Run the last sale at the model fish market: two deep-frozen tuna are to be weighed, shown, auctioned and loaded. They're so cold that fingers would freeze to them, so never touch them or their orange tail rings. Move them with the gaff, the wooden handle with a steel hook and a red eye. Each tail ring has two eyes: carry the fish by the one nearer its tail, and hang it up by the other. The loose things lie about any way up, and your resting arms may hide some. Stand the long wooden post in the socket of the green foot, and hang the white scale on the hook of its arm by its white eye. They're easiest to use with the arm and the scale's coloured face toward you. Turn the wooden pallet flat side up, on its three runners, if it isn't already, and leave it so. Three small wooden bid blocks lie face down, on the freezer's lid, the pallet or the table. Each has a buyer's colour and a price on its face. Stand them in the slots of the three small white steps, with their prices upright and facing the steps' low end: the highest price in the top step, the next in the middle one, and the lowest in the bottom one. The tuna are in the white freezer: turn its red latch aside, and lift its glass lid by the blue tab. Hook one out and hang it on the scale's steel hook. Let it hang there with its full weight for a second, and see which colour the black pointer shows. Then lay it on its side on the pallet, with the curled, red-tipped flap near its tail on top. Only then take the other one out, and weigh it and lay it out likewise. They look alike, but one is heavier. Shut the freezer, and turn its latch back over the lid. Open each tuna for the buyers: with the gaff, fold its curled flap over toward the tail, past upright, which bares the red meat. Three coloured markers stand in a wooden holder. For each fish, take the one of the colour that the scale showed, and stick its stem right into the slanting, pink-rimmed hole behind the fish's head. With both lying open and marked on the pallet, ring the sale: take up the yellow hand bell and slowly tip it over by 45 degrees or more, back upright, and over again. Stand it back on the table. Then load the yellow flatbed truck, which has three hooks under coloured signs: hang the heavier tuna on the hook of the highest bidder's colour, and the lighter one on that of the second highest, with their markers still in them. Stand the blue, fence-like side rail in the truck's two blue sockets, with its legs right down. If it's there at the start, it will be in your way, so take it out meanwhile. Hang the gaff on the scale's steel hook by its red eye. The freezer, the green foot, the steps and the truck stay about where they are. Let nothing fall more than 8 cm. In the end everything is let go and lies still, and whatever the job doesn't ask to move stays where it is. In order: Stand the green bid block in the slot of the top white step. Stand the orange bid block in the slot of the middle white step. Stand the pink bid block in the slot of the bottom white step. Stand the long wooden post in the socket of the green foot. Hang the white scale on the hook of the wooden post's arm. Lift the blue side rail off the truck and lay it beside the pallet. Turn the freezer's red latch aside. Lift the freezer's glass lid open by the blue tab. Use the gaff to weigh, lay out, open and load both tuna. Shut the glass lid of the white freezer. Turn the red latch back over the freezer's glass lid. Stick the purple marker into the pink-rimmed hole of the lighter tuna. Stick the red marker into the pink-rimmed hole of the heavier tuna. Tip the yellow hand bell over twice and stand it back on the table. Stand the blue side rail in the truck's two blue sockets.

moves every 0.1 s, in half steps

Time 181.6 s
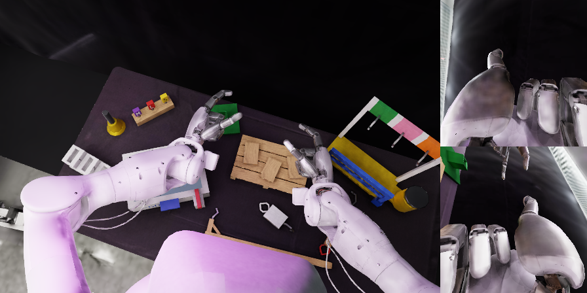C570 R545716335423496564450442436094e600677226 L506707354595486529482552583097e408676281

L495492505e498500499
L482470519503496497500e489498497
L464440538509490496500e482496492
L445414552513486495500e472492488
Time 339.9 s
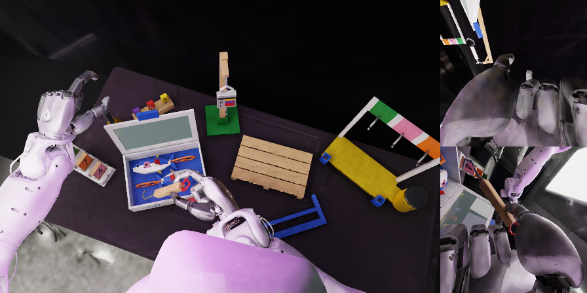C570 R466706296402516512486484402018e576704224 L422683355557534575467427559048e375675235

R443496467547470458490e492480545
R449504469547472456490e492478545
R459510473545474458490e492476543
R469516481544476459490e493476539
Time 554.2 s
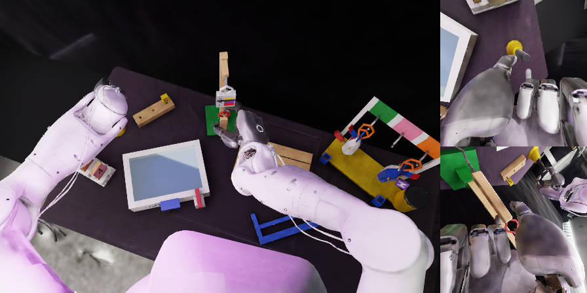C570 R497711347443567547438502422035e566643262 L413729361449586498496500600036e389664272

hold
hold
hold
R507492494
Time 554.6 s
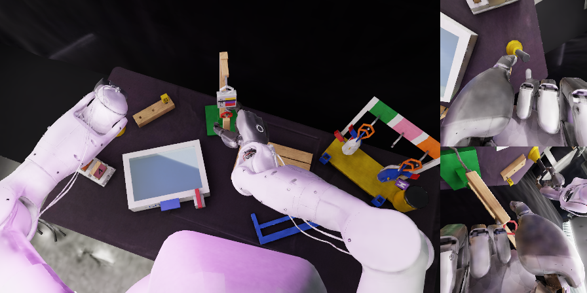C570 R497711347443567547438502422036e566643262 L413729361449586498496500600036e389664272

R514484490
R518480489
R516482488
R514482488
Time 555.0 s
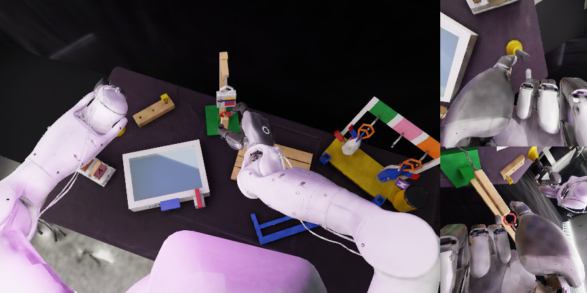C570 R500707344443567547438502422036e570639260 L413729361449586498496500600036e389664272

R516480488
R509488496
hold
hold
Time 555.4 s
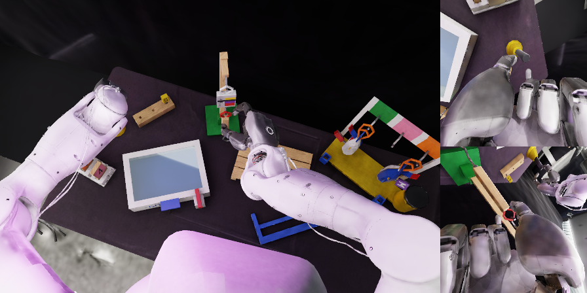C570 R502705344443567547437502422036e572638259 L413729361449586498496500600036e389664272

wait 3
R499506496497500503500e504504499
R500520490490500509500e510514498
R500536482479500517500e518526496
R498550474471502525500e525538492
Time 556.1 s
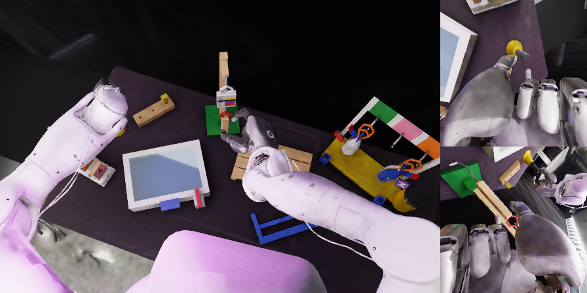C570 R501711340436566540438487423036e575642258 L413729361449586498496500600036e389664272

R496556466467502535500e530548489
R494556458463502544500e535554481
R494552456461506553500e538560477
R496540458461508561500e538564470
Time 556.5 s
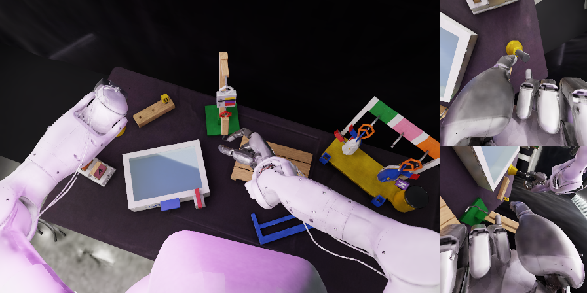C570 R500722332416548525449444434036e582654253 L413729361449586498496500600036e389664272

R503526462464512566500e539566464
R516514472469518569500e537566456
R533504484474524572500e536562452
R552496494478530571500e533556449
